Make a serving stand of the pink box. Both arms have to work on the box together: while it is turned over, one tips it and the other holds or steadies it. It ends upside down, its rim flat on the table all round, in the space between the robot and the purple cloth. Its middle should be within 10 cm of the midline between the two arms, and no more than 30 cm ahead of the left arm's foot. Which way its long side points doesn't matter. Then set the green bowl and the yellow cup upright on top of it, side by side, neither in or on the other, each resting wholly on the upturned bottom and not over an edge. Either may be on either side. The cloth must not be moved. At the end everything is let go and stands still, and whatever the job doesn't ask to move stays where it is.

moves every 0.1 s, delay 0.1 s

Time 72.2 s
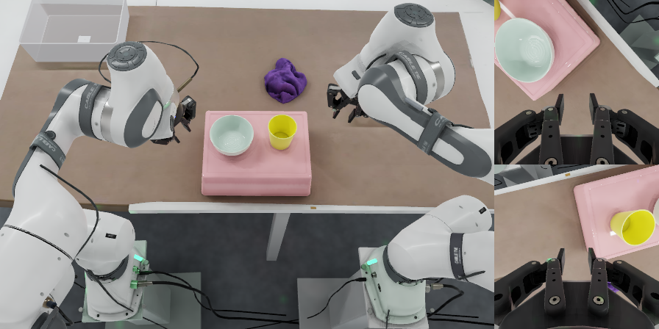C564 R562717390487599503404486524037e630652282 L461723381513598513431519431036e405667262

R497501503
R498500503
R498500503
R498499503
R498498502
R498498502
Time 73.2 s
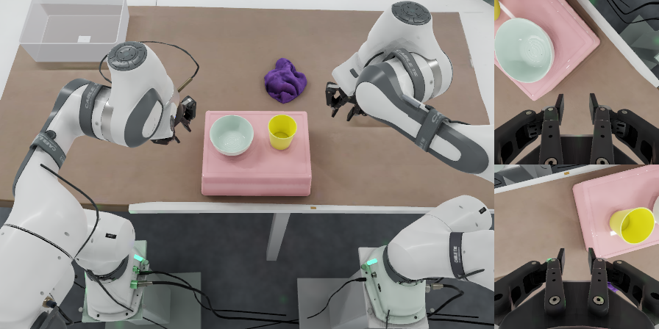C564 R561717391487599503404486525037e629651283 L461723381513598513431518430036e405667262

hold
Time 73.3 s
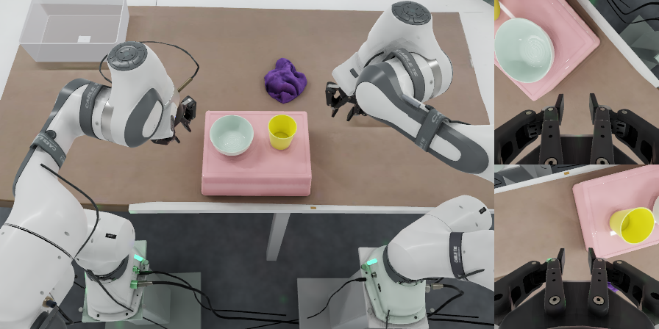C564 R561717391487599503404486525037e629651283 L461723381513598513431518430036e405666262

done
